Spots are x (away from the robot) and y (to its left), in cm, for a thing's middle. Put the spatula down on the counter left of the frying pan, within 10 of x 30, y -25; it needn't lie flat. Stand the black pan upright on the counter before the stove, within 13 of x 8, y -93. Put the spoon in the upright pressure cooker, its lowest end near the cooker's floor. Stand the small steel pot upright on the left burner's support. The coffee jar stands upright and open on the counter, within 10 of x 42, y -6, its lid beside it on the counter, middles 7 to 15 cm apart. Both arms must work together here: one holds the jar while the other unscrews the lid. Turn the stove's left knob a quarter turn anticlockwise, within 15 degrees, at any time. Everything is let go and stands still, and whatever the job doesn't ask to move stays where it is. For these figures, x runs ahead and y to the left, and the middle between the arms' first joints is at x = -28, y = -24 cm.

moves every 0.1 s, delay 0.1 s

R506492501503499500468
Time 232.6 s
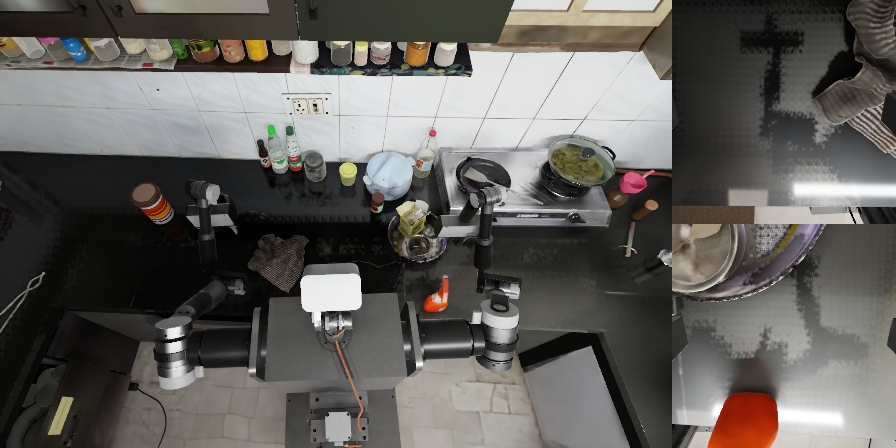C560 R604796396499600504600501503082e630796355 L394795408503600503600497503082e393794358

R513484502506498501468
R524471504512496502491
R532460506517495502500
R541456510520495502500e547478489
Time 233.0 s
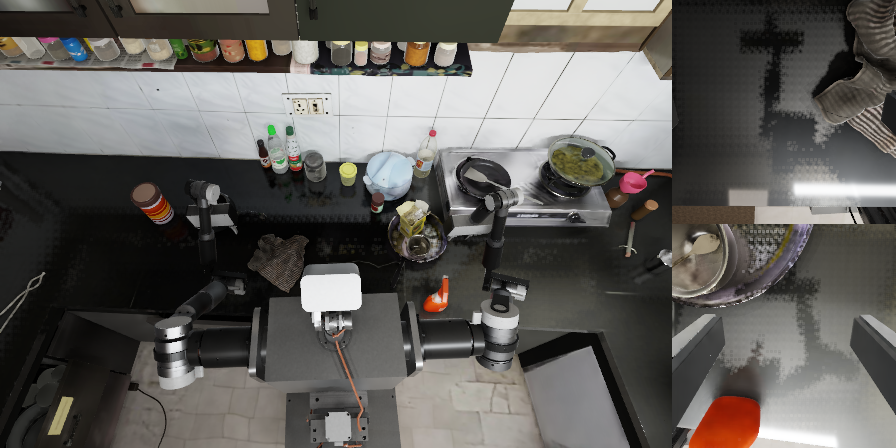C560 R613784398495598520599503511051e638792354 L394795408503600503600497503082e393794358

R546456513521494502500e553479479
R553460514521495502500
R553464518522494502500
R551471518520494502500
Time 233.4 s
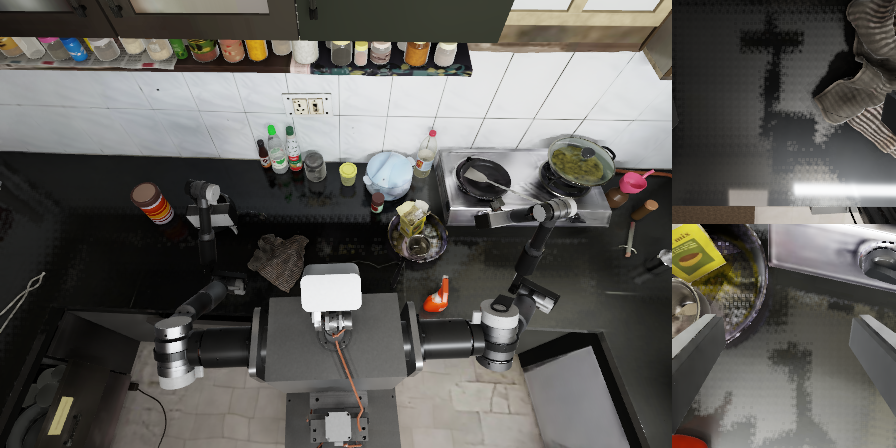C560 R633765407486585551597502523050e654787346 L394795408503600503600497503082e393794358

R549477518518495503500
R536485513513497502500
R524491508509498502500
R511496504504499501500
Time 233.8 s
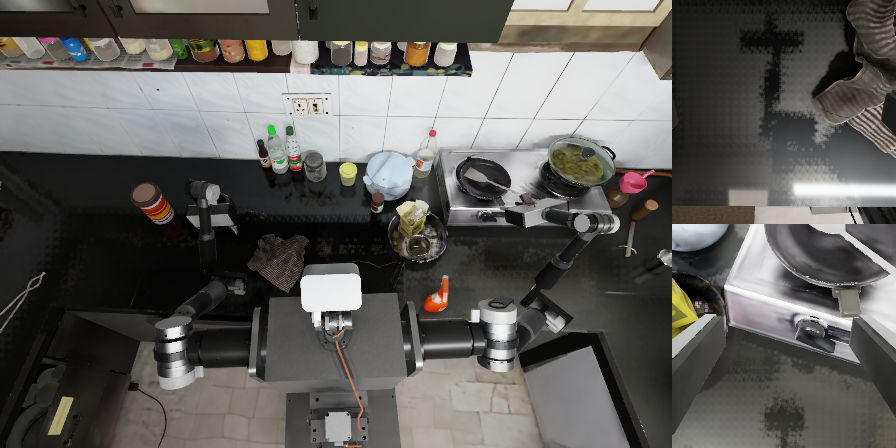C560 R649757413479571568595500530050e660788337 L394795408503600503600497503082e393794358

R503501500
R500501501
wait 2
R502502500e502500496
R506507498499498498500e508499487
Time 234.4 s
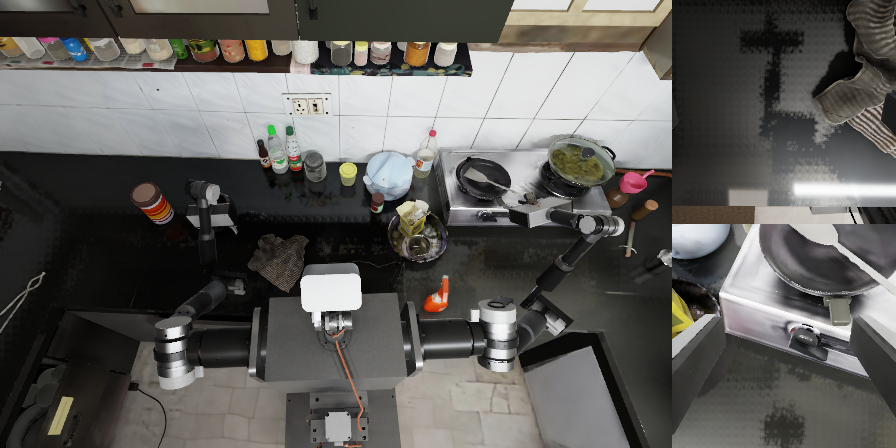C560 R650757414479570568596500530050e662788333 L394795408503600503600497503082e393794358

R512513494498495497500e515497474
R517518491497493496500e522494462
R522522489496492495500e528488453
R526523486495491494500e532480445
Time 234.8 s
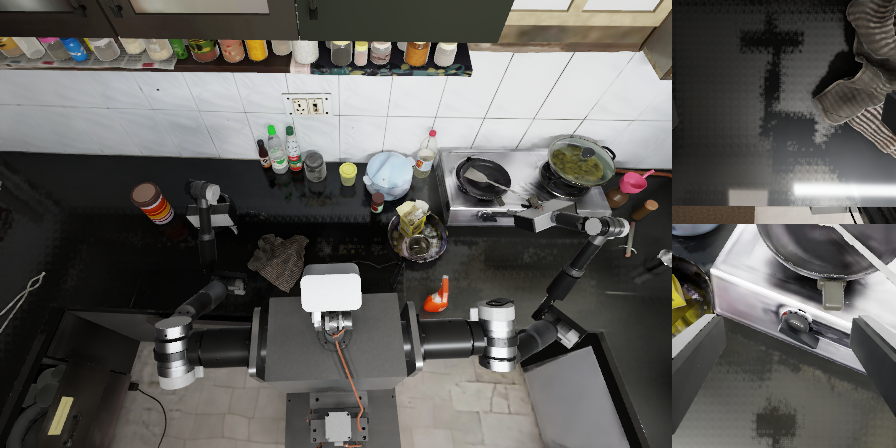C560 R657764411476574563592495540050e670784320 L394795408503600503600497503082e393794358

R527522484495490494500e534469442
R529520483495490495500e534458442
R529516486495490495500e532447447
R529510490495490495500e530435455
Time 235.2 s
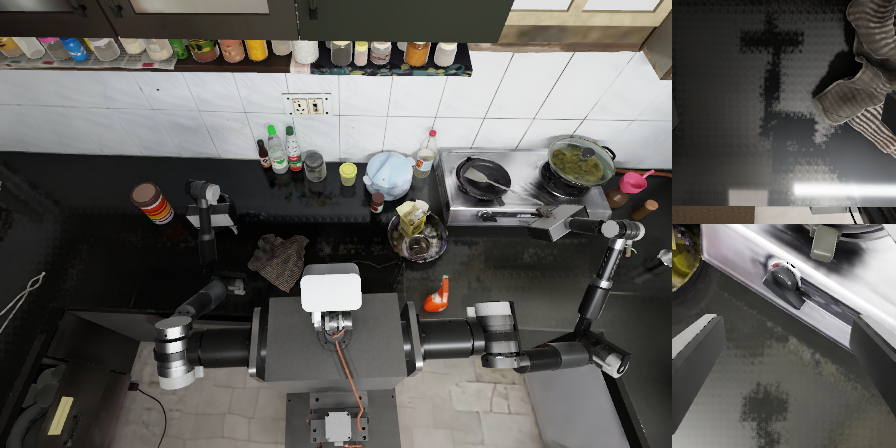C560 R668771406472578556583491555050e684768298 L394795408503600503600497503082e393794358

R527505496496490495500e526427467
R525502505497491495500e521423480
R522500513498493495500e516421494
R518499521498494494500e510424508
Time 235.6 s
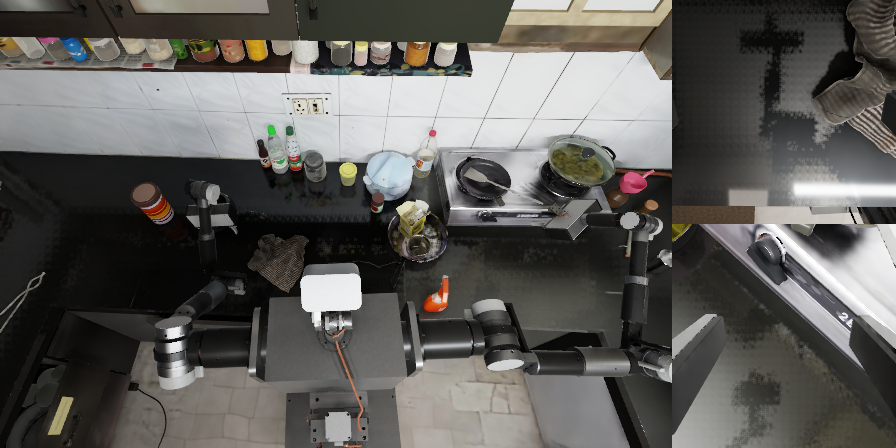C560 R678770409470581550574486566050e694738289 L394795408503600503600497503082e393794358

R512503529498494494500e505430522
R508506535500494494500e501438532
R506506537501494494500e496448537
R501508538500495494500e494459540
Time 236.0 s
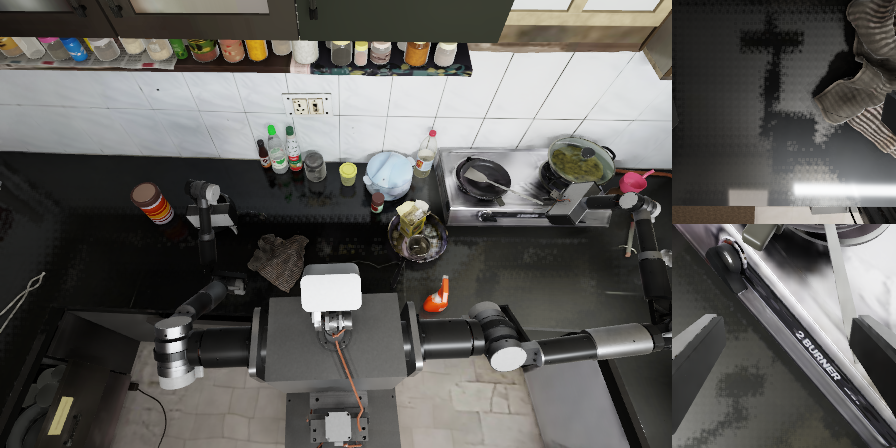C560 R681770425471582550566479572050e695712299 L394795408503600503600497503082e393794358

R499512535500496495500e492470539
R497512529500497496500e492479533
R497511521500498497500e494486525
R497508512e496493515
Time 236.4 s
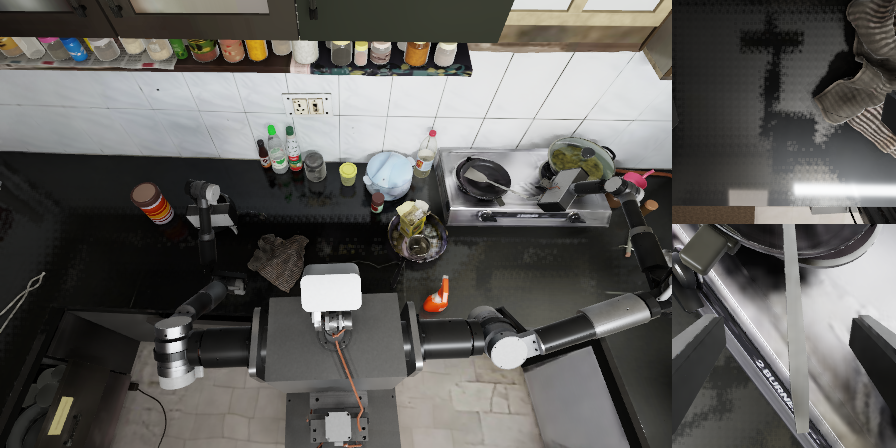C560 R679774438474583549561474575050e692701312 L394795408503600503600497503082e393794358

R499504504e498498506
hold
hold
hold
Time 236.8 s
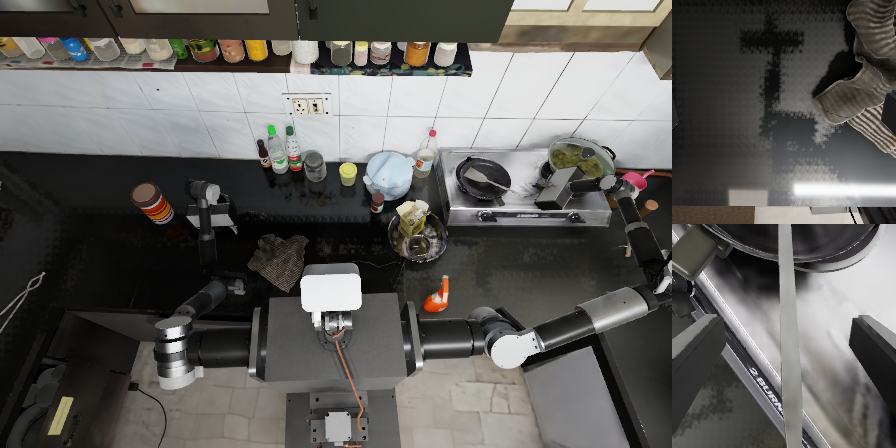C560 R679776438474583549561475575050e691700315 L394795408503600503600497503082e393794358

hold
R499508504500500499485
R496515509500500499485
R493526515499500500495
R491534519
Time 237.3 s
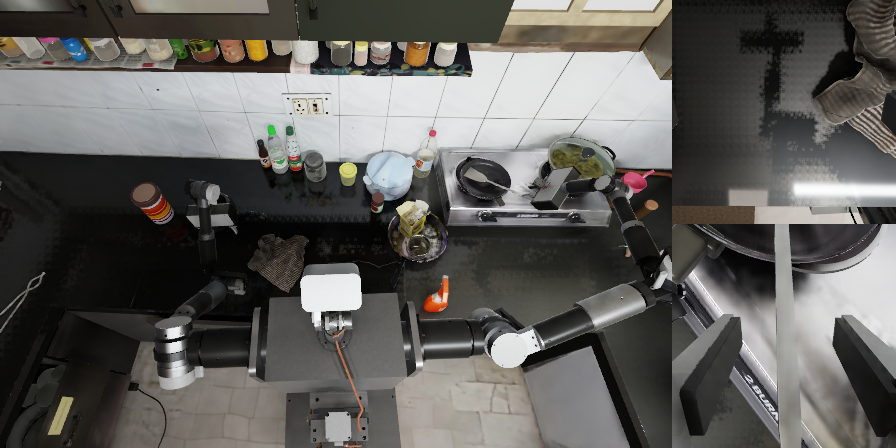C560 R678782443475583549561474575036e690700319 L394795408503600503600497503082e393794358

R492529515
R494522510
R497512505500500499465
R499504500500500499465
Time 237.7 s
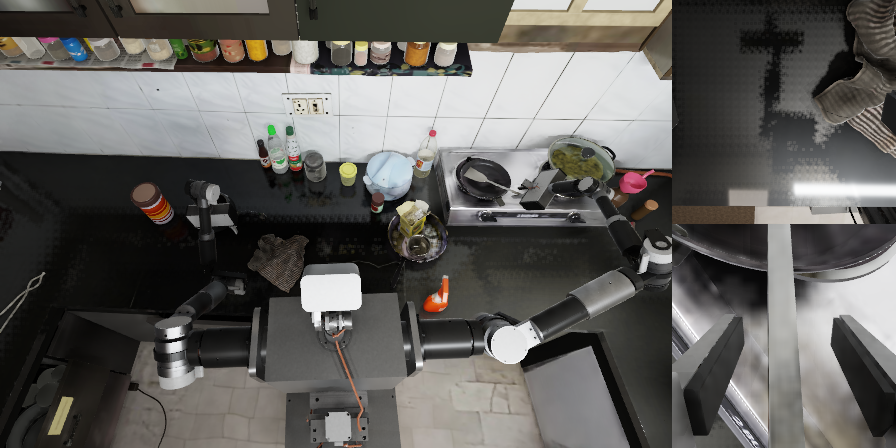C560 R675791448475584549561474575011e688701326 L394795408503600503600497503082e393794358

R500500500500500500489
R500500500500500500489
R500500500500500500489
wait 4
R498491500
R496481500
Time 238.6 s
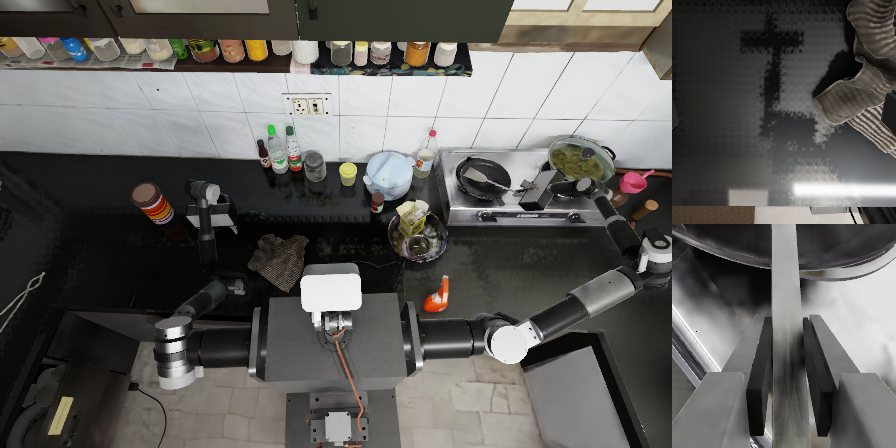C560 R675790447476584548560474575011e688700326 L394795408503600503600497503082e393794358

R484471498
R473465496500501501490
R459475494500503501490
R450490491500503501490
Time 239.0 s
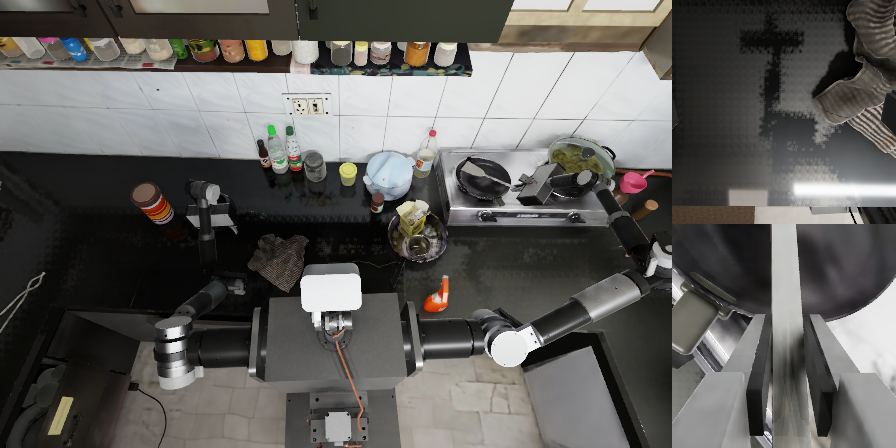C560 R663778446476584549563475573011e687694323 L394795408503600503600497503082e393794358

R443497487500503501490
R440500486500504501490
R438501485499503501490
R439501485499503501490
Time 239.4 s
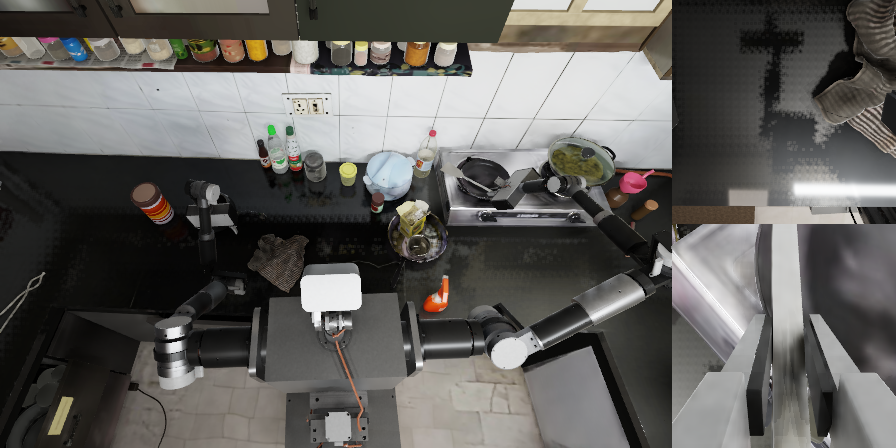C560 R638779438477584550569477569011e683684323 L394795408503600503600497503082e393794358

R439501486500503501490
R438502485499503501490
R439502485499503501490
R439502485499503501490
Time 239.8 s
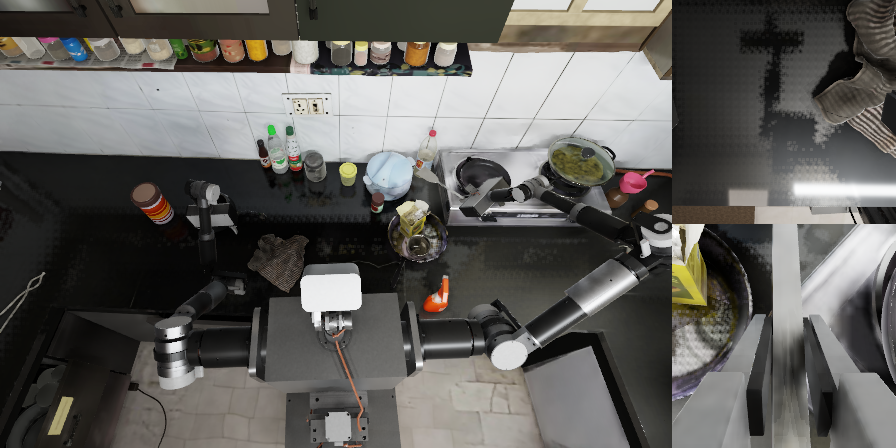C560 R611779432478583551574480565011e668668332 L394795408503600503600497503082e393794358

R439502485499503500490
R440503485499503500490
R440503485499503500490
R440502485499503499490
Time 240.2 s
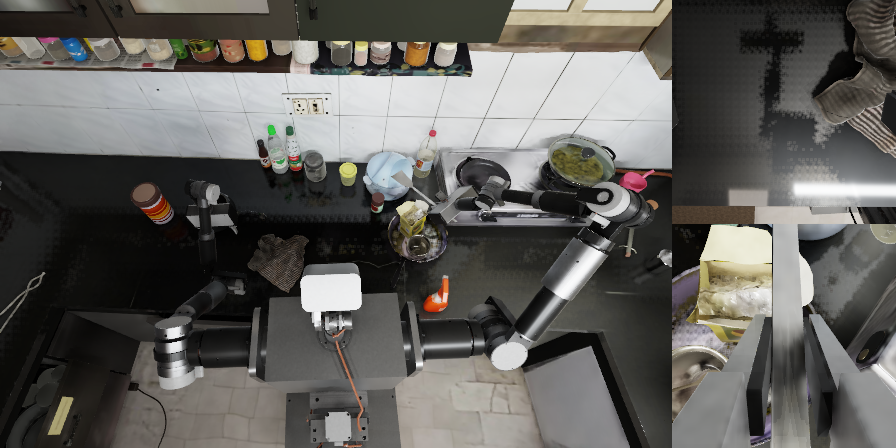C560 R585780424479584551579484559011e635650341 L394795408503600503600497503082e393794358

R439503485500502499490
R440503485500502499490
R442507486500502498490e438498503
R440511487500503500490e484511516
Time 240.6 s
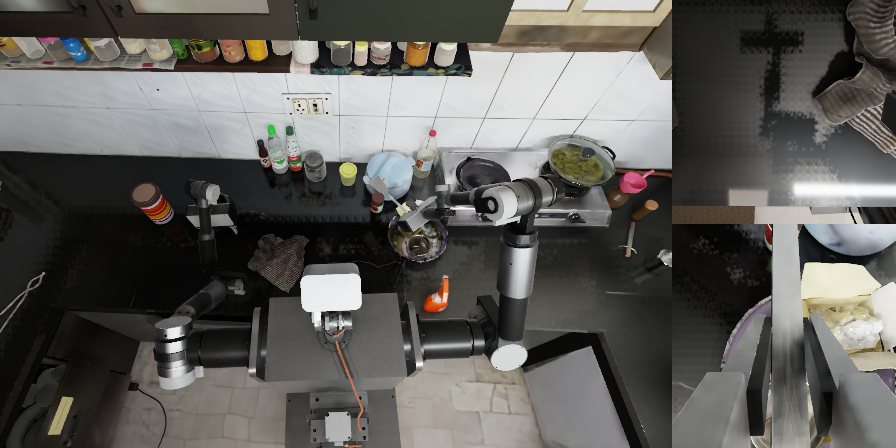C560 R560781418483584552583483554011e595641345 L394795408503600503600497503082e393794358

R438520488499502503490
R442529490499503502490
R449539491499503501490e483539548
R455547493499502502490e490551555
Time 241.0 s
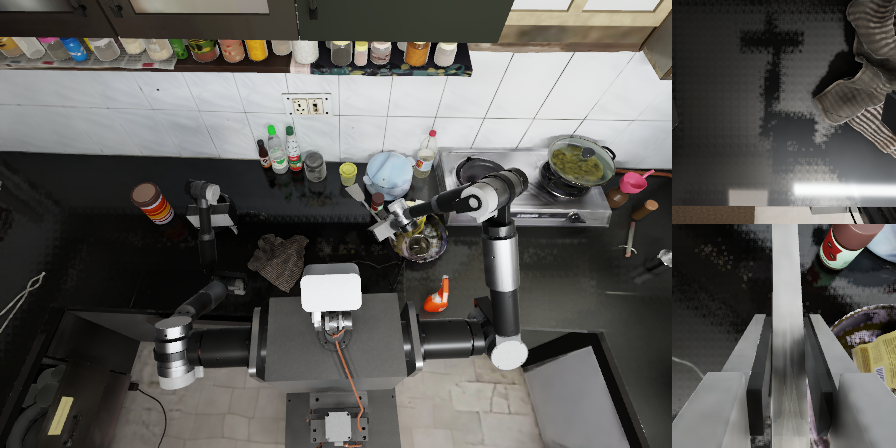C560 R535793413483583553585485550011e585651357 L394795408503600503600497503082e393794358

R459553493498503503490
R464555496498503501490
R468557497498502501490e492570546
R470558496499502501490e502579545
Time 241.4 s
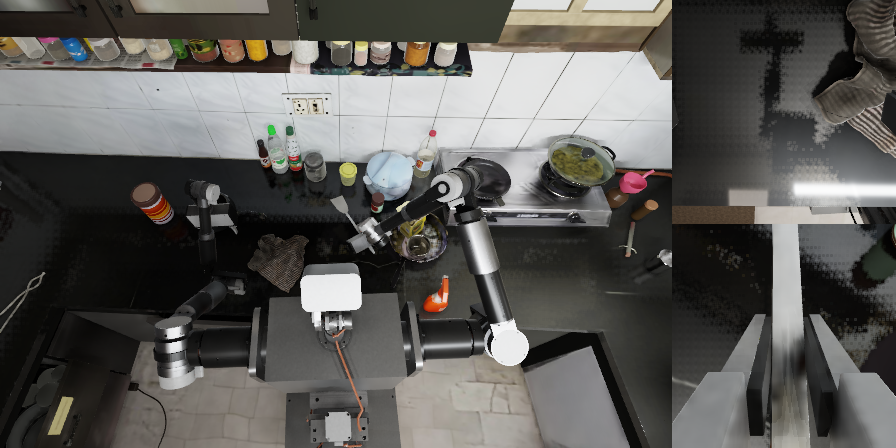C560 R520815413484583553588488546011e577674375 L394795408503600503600497503082e393794358

R483555494498502501490
R493550495
R499535497e515548518
R500522498e524541515
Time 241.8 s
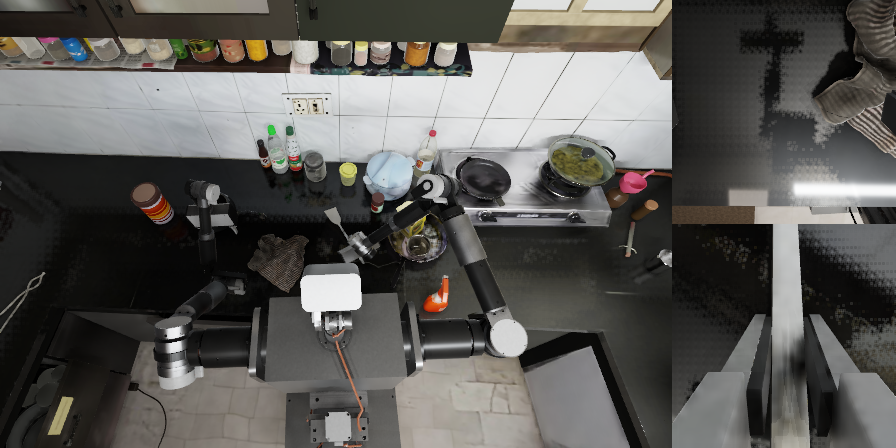C560 R516835412484584553588488545011e577697387 L394795408503600503600497503082e393794358

R500512497
R500503498
hold
hold
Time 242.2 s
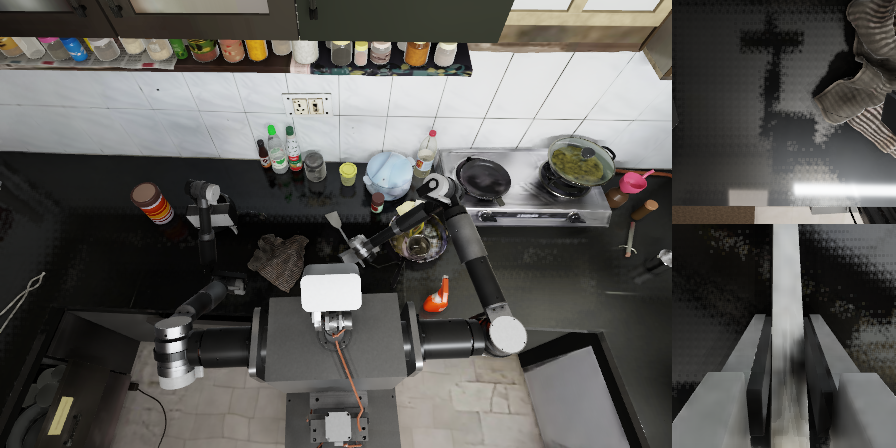C560 R516838411484584551589489545011e581705390 L394795408503600503600497503082e393794358

R500500501500500500519
R500500501500500500519
R500500500500500500506
hold
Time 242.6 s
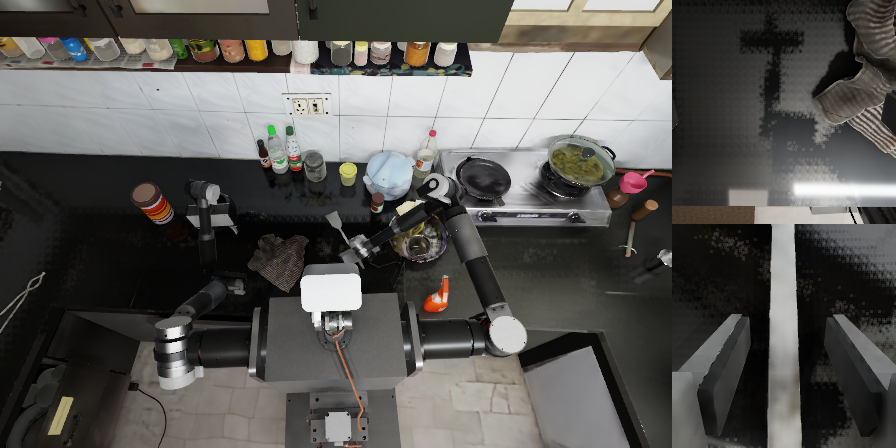C560 R516838411484584552589489545030e581705390 L394795408503600503600497503082e393794358

hold
hold
R501491499
R503482499
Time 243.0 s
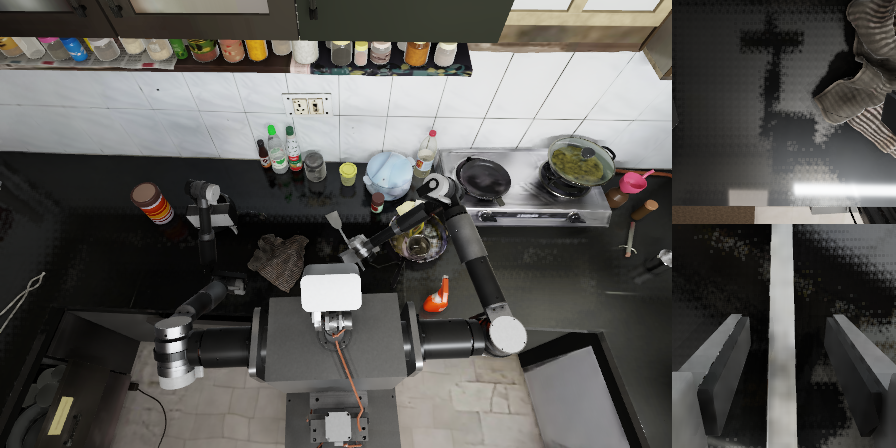C560 R516836411484584552589489545030e583703389 L394795408503600503600497503082e393794358

R509468499499502501500e526483499
R514457497498505501500e536476496
R529458496493514503500
R541461496489521504500
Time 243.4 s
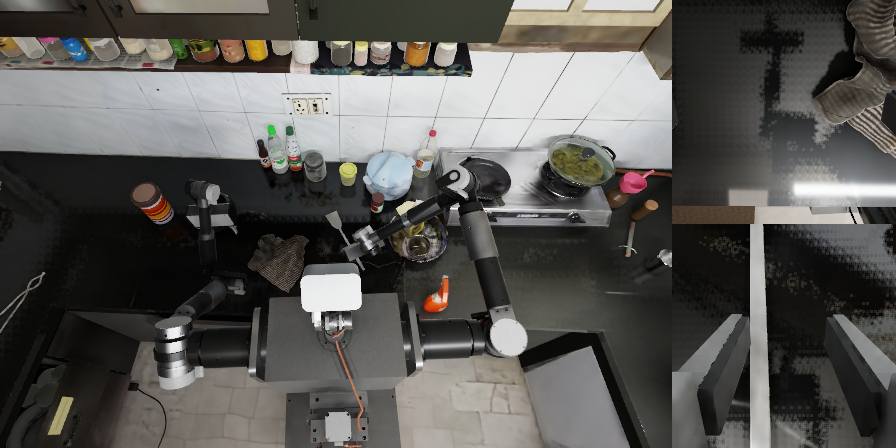C560 R523821408488587547593494535030e596694388 L394795408503600503600497503082e393794358

R550467498486526504500
R553472497485529505500
R555474496485530505500
R556475496484530505500
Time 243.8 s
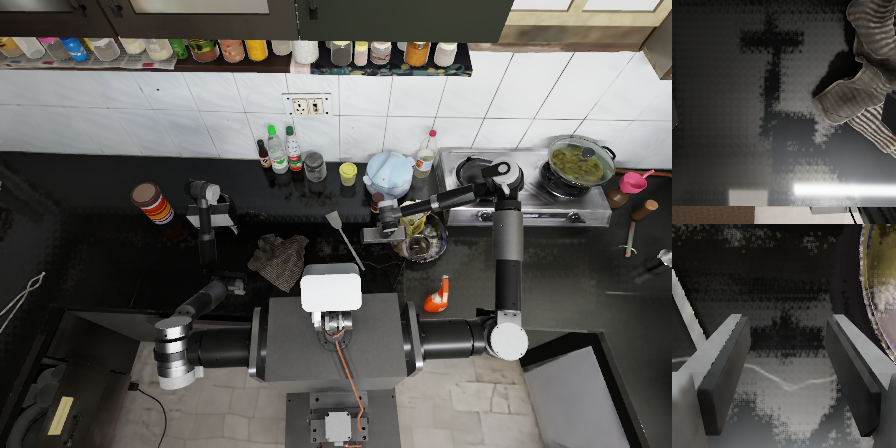C560 R546809407500596528600502494030e619686382 L394795408503600503600497503082e393794358

R556481496485528505500
R558486496486527505500
R554496495489522504500
R549504495491518503500
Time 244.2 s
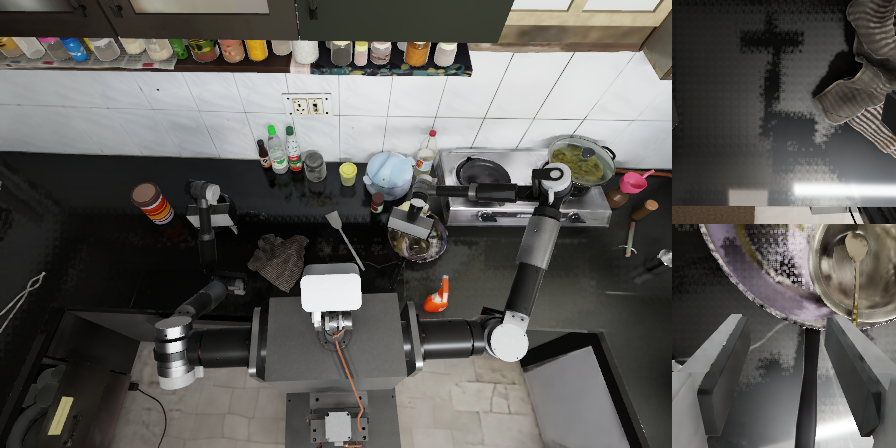C560 R570802406501600507590503456030e642686374 L394795408503600503600497503082e393794358

R536506496494512502500
R524506499497507501500
R511504498498503501500
R502501500
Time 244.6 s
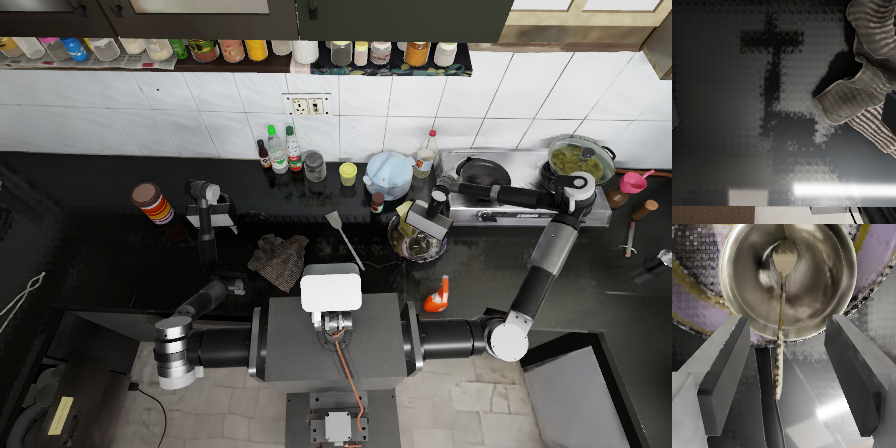C560 R582804405499600500583501445030e652689369 L394795408503600503600497503082e393794358

hold
hold
hold
R498510499500501500488
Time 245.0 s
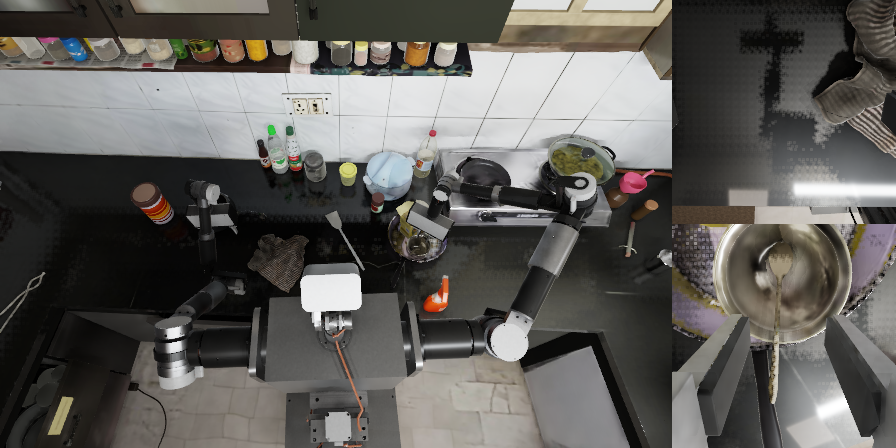C560 R582805405499600500583501445030e652690369 L394795408503600503600497503082e393794358

R497520498500502499488
R495533497500503499500
R493543497500504500500
R496538496
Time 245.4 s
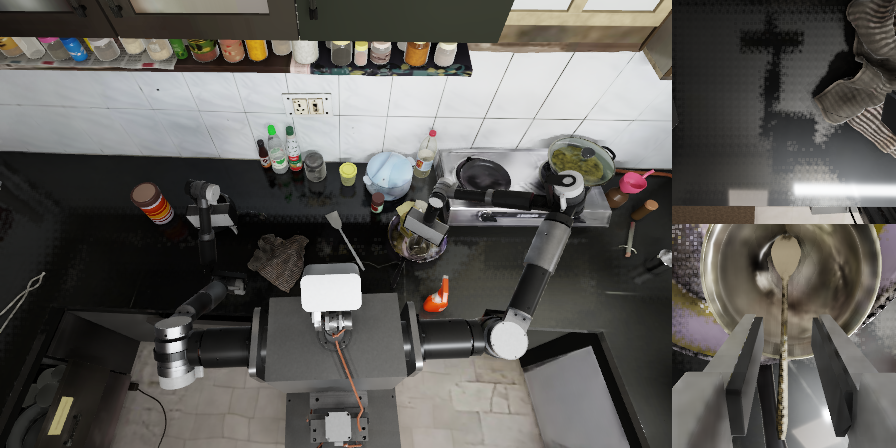C560 R579818404499600501581501441019e649694373 L394795408503600503600497503082e393794358

R499529497
R500522498
R500518499
R500510499499500499481
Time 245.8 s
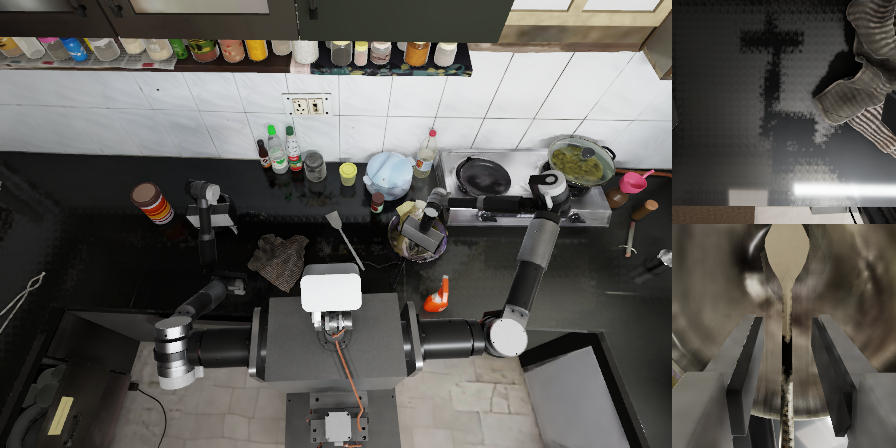C560 R579828404499600500581501441019e647700377 L394795408503600503600497503082e393794358

R500503499499500499481e496498502
R500500500500500500491
R500500500500500500491
R500500500500500500491
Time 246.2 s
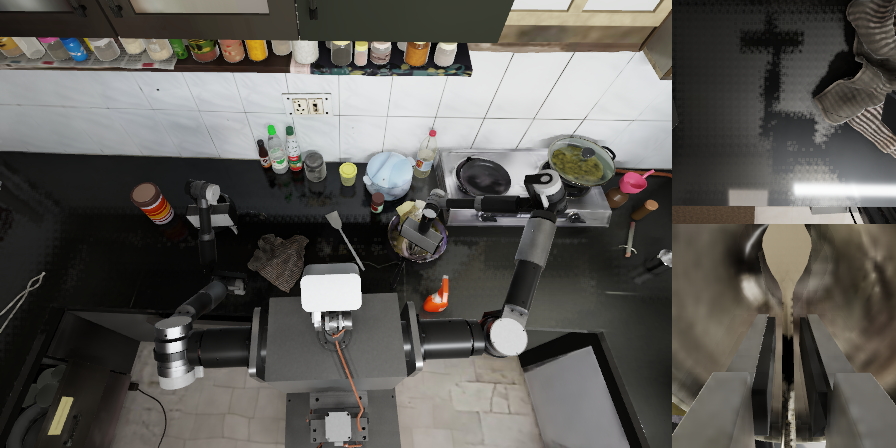C560 R579829404500600500581500441009e646700378 L394795408503600503600497503082e393794358

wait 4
R500490500
R500479500
R500463501
R500450501
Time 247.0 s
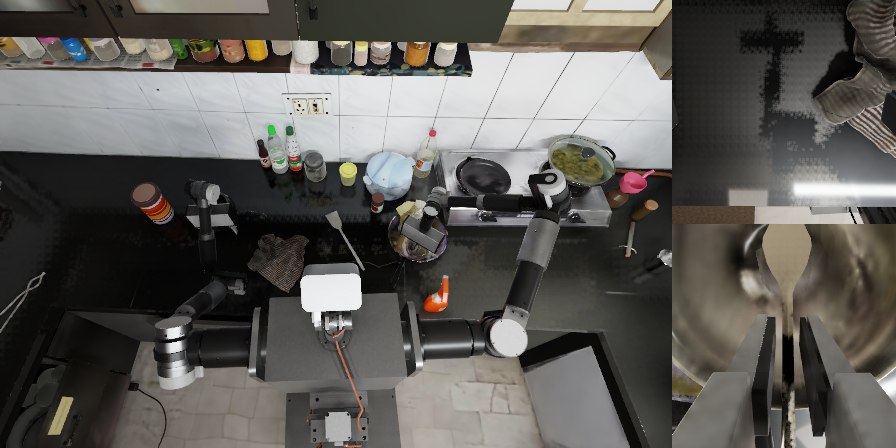C560 R579820403501600499580499441009e646696375 L394795408503600503600497503082e393794358

R491452503
R483458503
R466471503501499501491 L508498504502501500460
R452483504501498501491 L517496509504502499460
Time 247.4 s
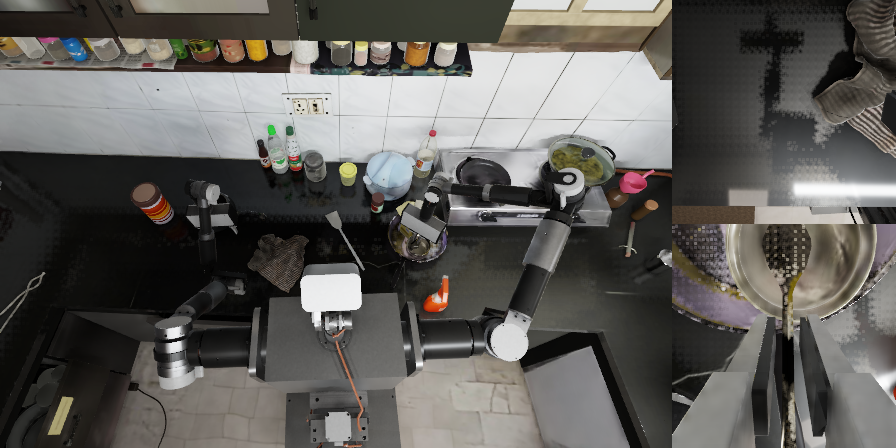C560 R571802404500600500581500441009e642687374 L395795408503600504600497502056e395794358

R443486503500497500491e452489521 L531492516506504498480
R437486504500497500491e445490521 L541488521509506498490
R437488511501496500491 L549486524511507497500
R437490516500496500491 L554486526511508497500
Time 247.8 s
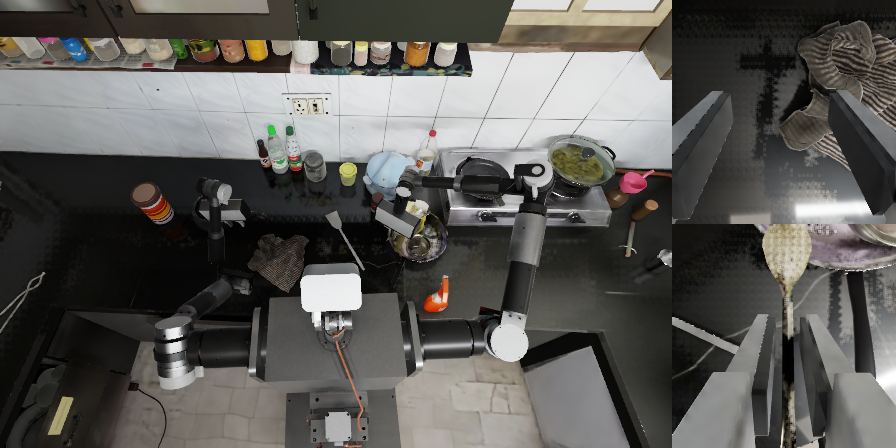C560 R545796406499600501583501444009e623685381 L411790418507598516600494494037e402792360

R443494528 L556486523511508497500
R448497539500497500491 L557486520512508497500
R458502548 L559488517512508497500
R465505553501498500491 L560489513512508497500e508500500
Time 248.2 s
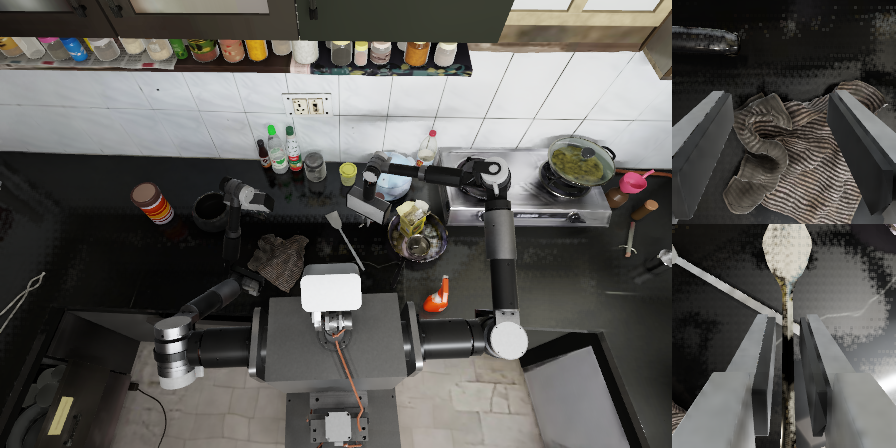C560 R523794421499600500585501447009e600692387 L436784429514593534598492480037e411791361

R473507553501498500491e455526508 L562489507513509497500e503501500
R476508550 L560491504513509498500
R483506537500499500491 L561493499512508498500
R488504523 L562493495512508497500
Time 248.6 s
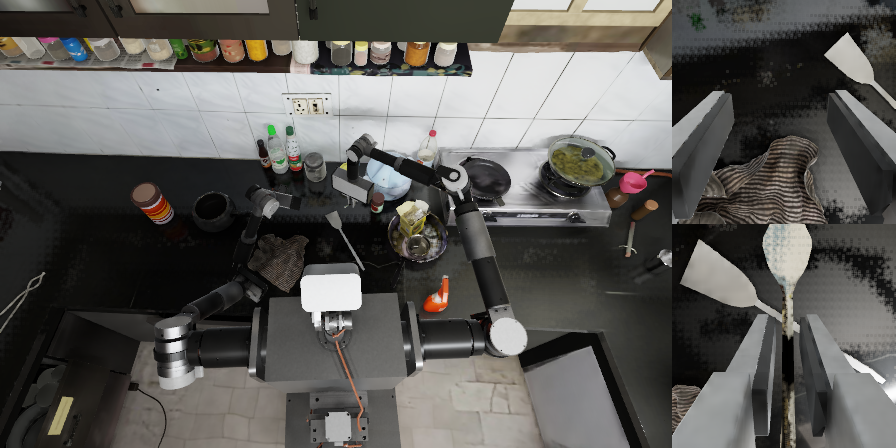C560 R513797442500600501586501450009e584702389 L463780432522584549594494467037e414792361

R494502510 L562494491512509497500e498502499
R497501502 L561496488512509497500e493500503
L554497488511508498500
L550497487510507498500
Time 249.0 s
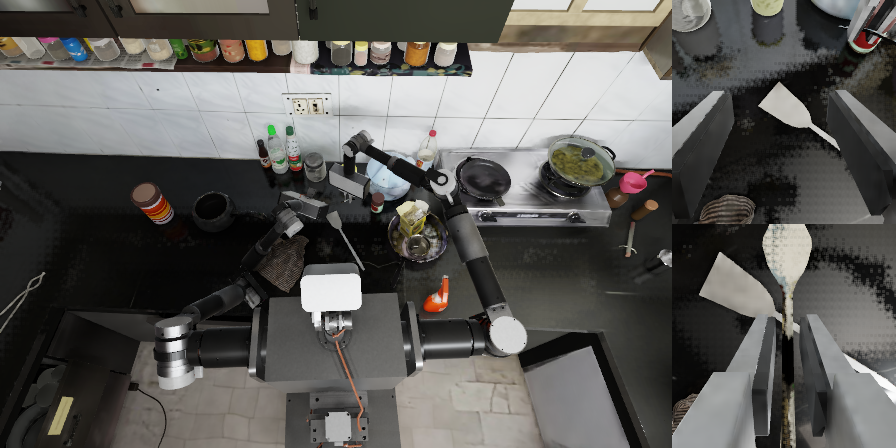C560 R511797445500600501586501450009e579705389 L489777429533573560589497455037e417793360

L537498490507505499500e503498501
L525500493504503500500e499496505
Re502506501 L512500498503501500500
Re502506501 L502500499
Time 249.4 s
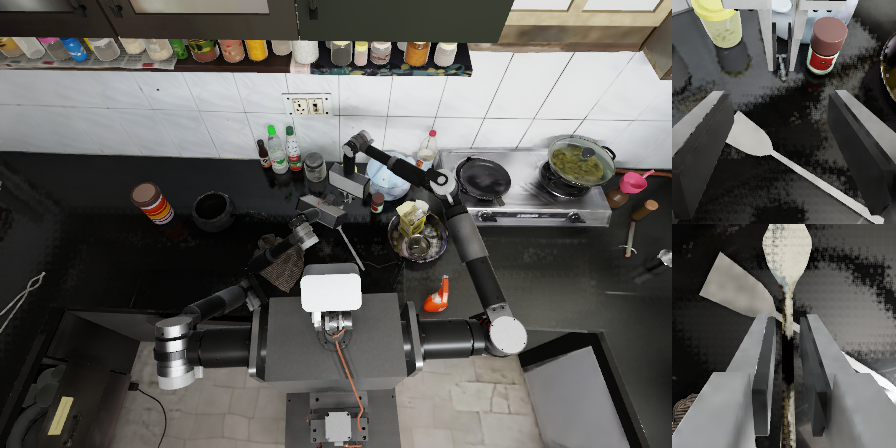C560 R511797445500600501587501450009e579705389 L501776427537567564587500450037e419793359

hold
hold
hold
hold
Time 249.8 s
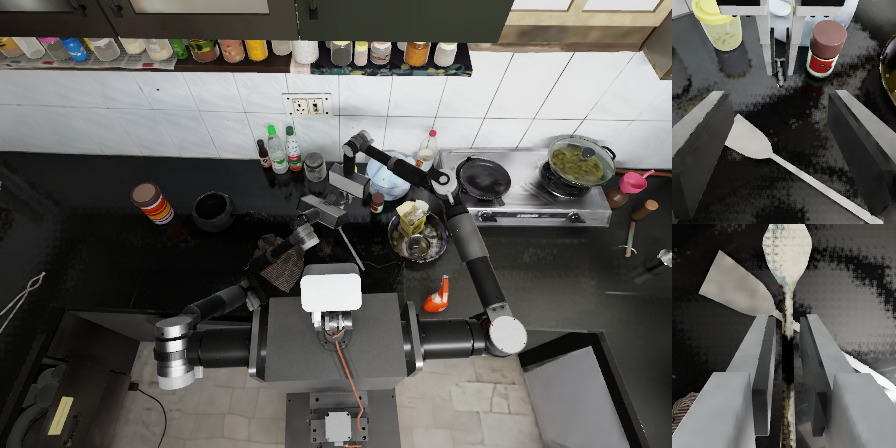C560 R511797445500600501587501450009e579706389 L501776427537567564587500450037e418793359

hold
hold
hold
L504507507500500500494
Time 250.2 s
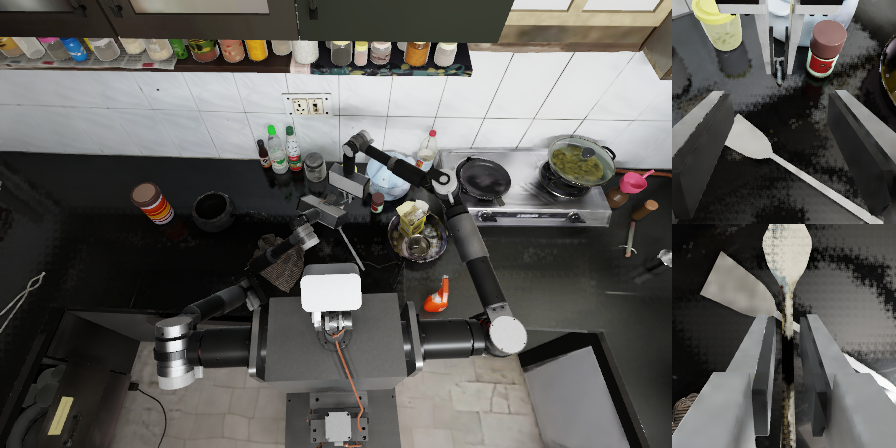C560 R511797445500600501587501450009e579706389 L501776427537567564587500450037e418793359

L508513514500501500494
L510518518
L511522521
L510519518
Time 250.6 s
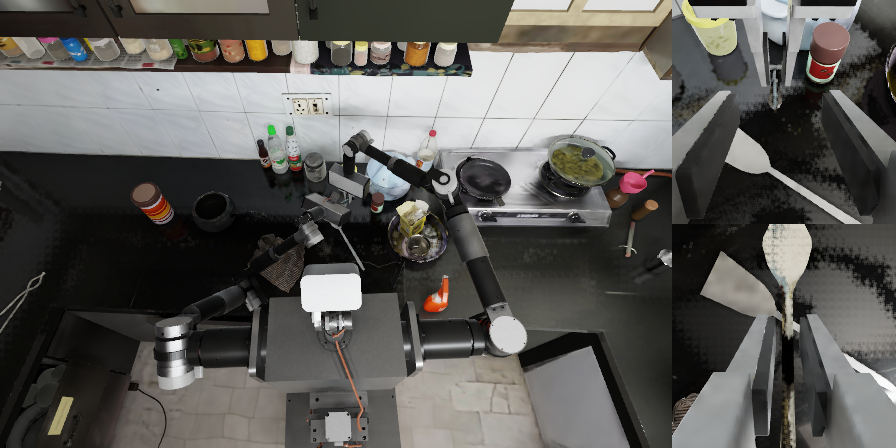C560 R511797445500600501587501450009e579706389 L506783434538567564586500449032e418793359

L508515513e497496504
L504508507499500500468e497496504
L499502502500500501468
L499499500500500500495
